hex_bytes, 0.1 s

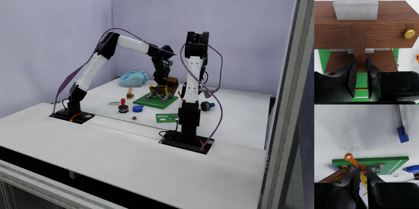R 151 461 1338, -24 96 11, -47 -2 -88, 12. L 33 433 1455, 26 82 50, 89 0 -46, 16. Camera 513, 0 36 93, 100 0 0

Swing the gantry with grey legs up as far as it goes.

800800800800800800FFF8037FB7CB7FD8B2800FFF
